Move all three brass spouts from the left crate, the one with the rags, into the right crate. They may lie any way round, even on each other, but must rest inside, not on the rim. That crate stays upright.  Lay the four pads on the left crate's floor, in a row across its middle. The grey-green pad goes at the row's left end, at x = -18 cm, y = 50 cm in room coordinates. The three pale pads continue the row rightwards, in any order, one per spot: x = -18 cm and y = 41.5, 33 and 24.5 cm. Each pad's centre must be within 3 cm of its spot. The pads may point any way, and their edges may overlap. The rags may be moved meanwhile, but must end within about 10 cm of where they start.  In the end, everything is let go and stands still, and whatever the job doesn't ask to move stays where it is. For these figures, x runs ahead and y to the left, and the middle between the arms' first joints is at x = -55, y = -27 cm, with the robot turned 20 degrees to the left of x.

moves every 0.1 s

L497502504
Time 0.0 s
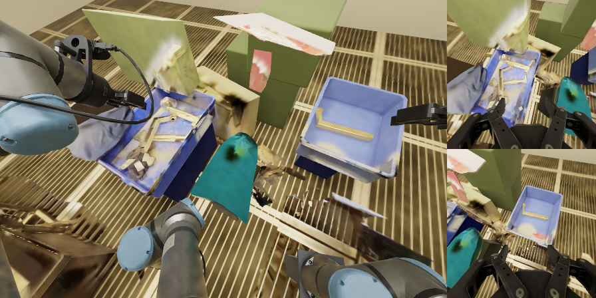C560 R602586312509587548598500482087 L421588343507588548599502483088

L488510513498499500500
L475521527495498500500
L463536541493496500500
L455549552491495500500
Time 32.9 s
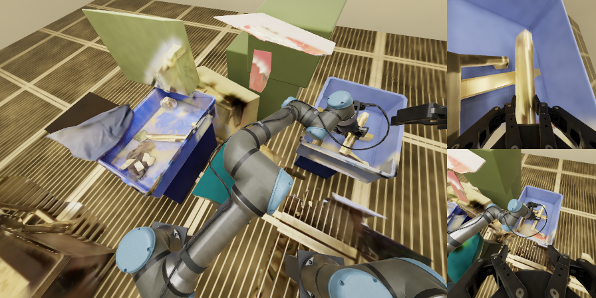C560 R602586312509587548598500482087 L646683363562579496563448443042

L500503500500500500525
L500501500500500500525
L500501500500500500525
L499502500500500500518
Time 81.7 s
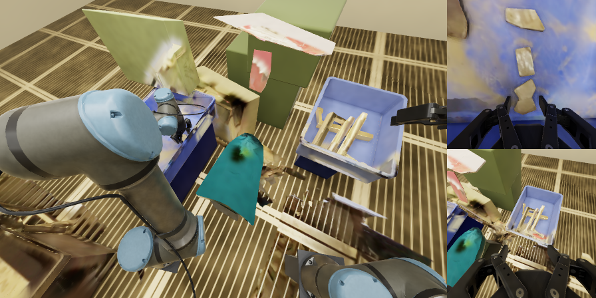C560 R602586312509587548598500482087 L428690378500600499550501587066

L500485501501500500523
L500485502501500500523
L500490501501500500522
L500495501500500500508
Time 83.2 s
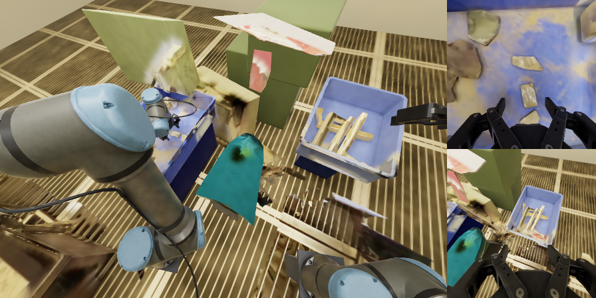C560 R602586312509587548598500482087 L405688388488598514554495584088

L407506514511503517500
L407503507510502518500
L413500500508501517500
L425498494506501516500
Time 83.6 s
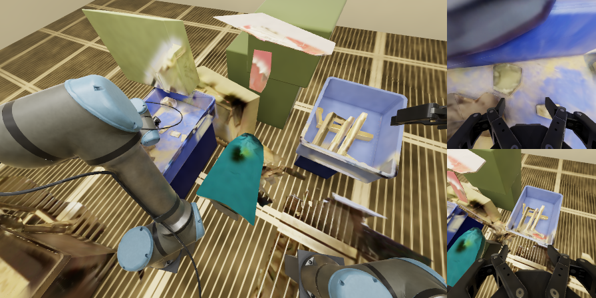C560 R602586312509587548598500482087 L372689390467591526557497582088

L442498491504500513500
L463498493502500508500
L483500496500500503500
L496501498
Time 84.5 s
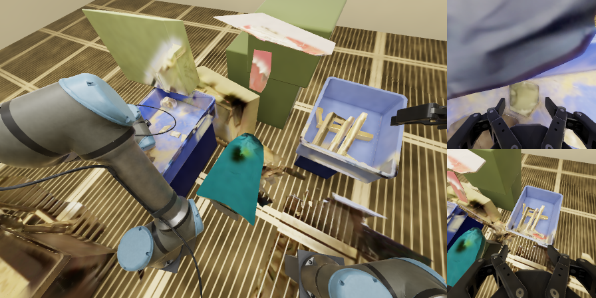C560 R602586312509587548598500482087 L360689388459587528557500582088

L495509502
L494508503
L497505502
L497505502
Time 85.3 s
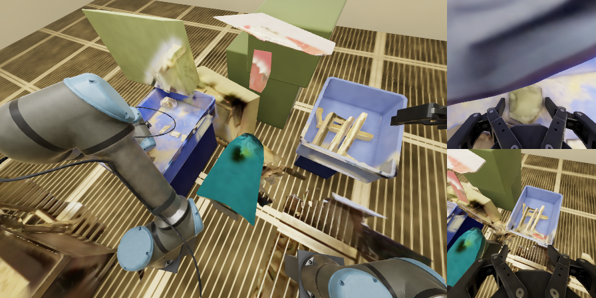C560 R602586312509587548598500482087 L357693389459587528557500582088

hold
hold
L500500500500500500460
L500500500500500500460
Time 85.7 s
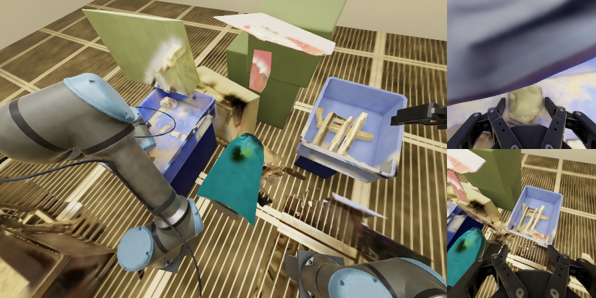C560 R602586312509587548598500482087 L357693389459587528557500582080

L500500500500500500460
L500500500500500500460
L500500500500500500460
L500500500500500500460
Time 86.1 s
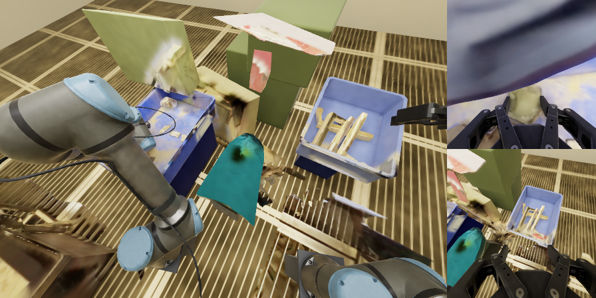C560 R602586312509587548598500482087 L357693389459587528557500582069

L500500500500500500460
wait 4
L502495498
L505490497
L504491497
L505490497
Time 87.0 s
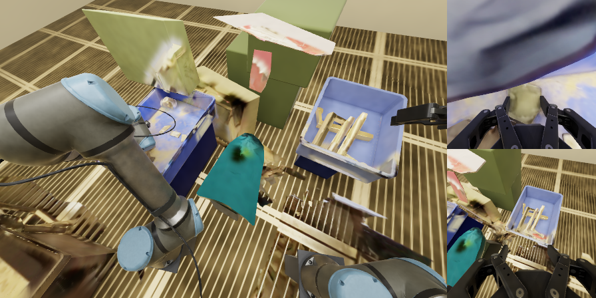C560 R602586312509587548598500482087 L358690389459587528557500582069

L505489496
L505490496
L503495499
hold
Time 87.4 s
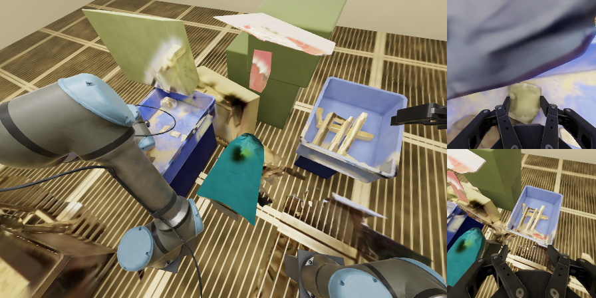C560 R602586312509587548598500482087 L360688388459587528557500582069

hold
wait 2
L506500515
L522502548
L540504578
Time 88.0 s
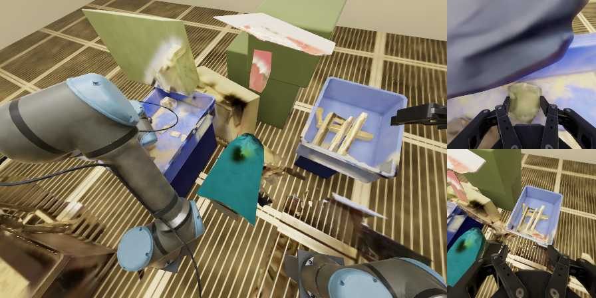C560 R602586312509587548598500482087 L364688398459587529557500582069

L542504572
L524503538
L507502509
hold
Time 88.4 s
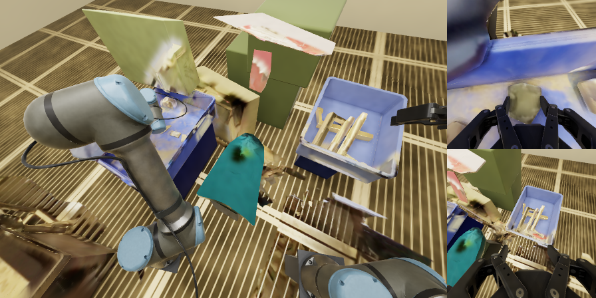C560 R602586312509587548598500482087 L372689412459587529557500582069

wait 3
L500503500
L500504500
L500504500
L500503500
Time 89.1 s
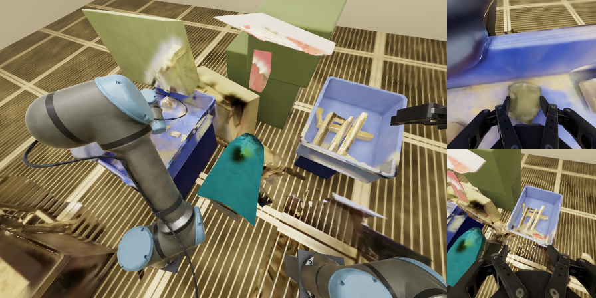C560 R602586312509587548598500482087 L372690412459587528557500582069

L500503500
L500503500
L500502500
L500502500
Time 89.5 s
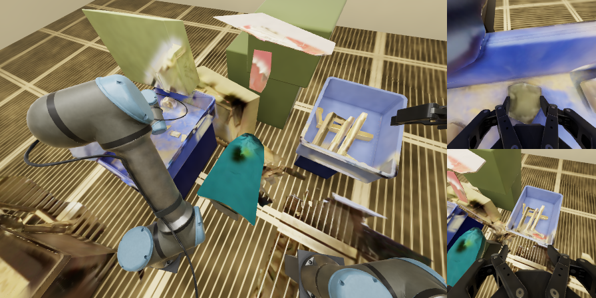C560 R602586312509587548598500482087 L372691412459587528557500582069

L500503500
L500503500
L500503500
L500503500
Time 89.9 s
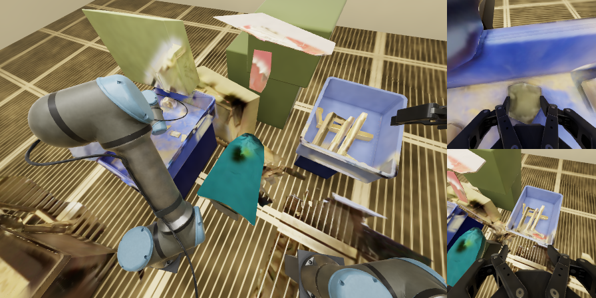C560 R602586312509587548598500482087 L372691412459587528557500582069

L500503500
L500503499
L500502499
hold
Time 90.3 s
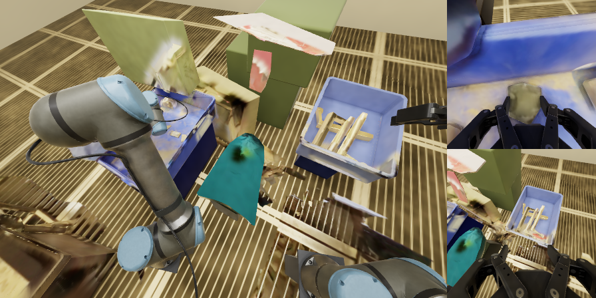C560 R602586312509587548598500482087 L372692411459587528557500582069

hold
L500500500500500500518
L500500500500500500518
L500500500500500500518
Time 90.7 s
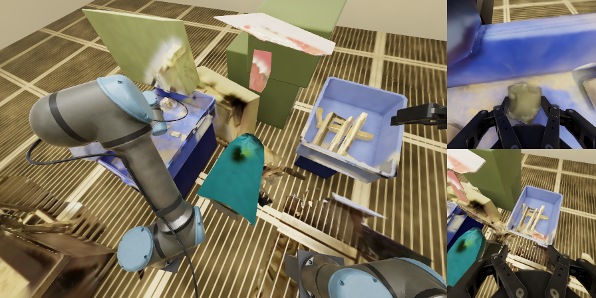C560 R602586312509587548598500482087 L372692411459587528557500582080

L500500500500500500513
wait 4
L502497499
L507489495498501498500
L514476489496502495500
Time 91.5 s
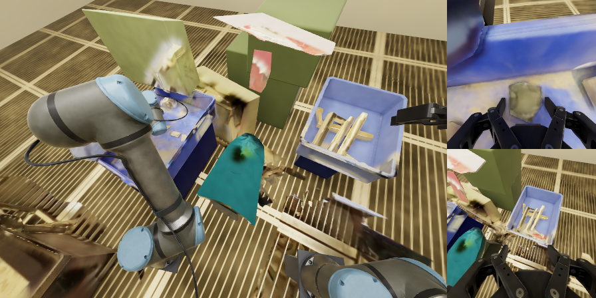C560 R602586312509587548598500482087 L374691410460588527558501582087

L522463481494503492500
L528455473493503490500
L533450465492503489500
L537447459491503489500
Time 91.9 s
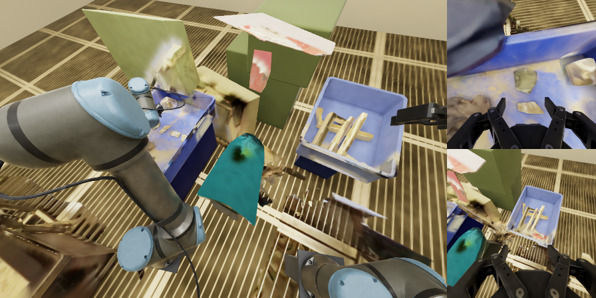C560 R602586312509587548598500482087 L384675400473594520561501579087

L538448454491503489500
L538452453492503489500
L535460456493503490500
L528468463495502492500
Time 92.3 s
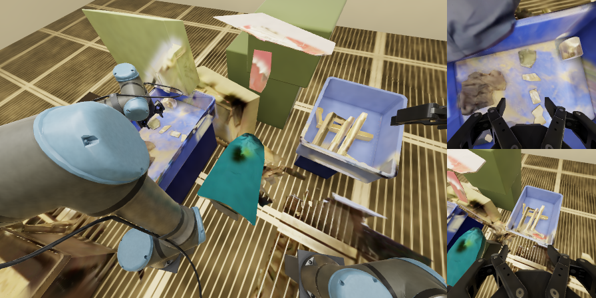C560 R602586312509587548598500482087 L397659384486598511564501577087

L518480476497501495500
L508490489
L502498497
hold
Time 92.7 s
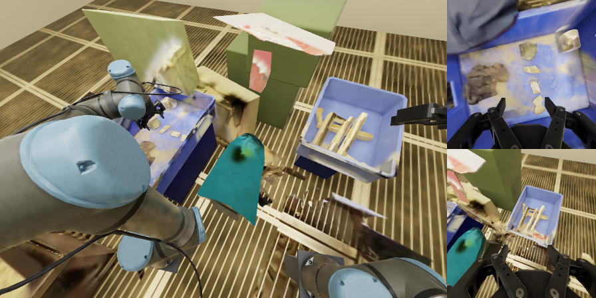C560 R602586312509587548598500482087 L400655379489599509564500577087

hold
hold
hold
hold
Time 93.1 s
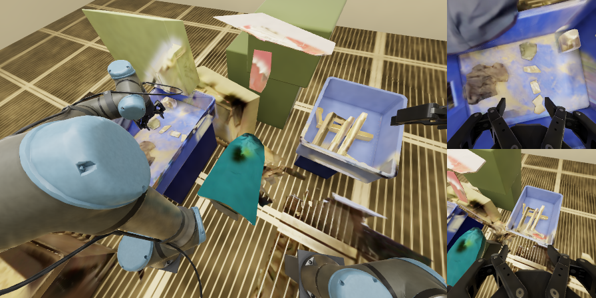C560 R602586312509587548598500482087 L400655379489599509564500577087

hold
hold
hold
hold
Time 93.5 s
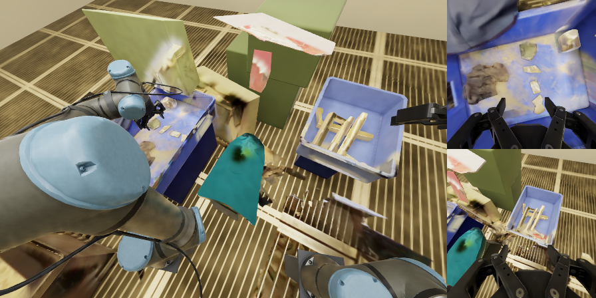C560 R602586312509587548598500482087 L400655379489599509564500577087

hold
hold
hold
hold
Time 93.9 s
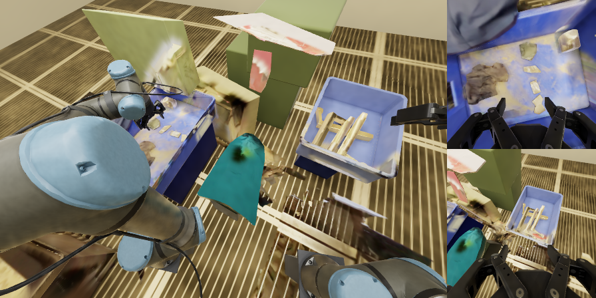C560 R602586312509587548598500482087 L400655379489599509564500577087

done
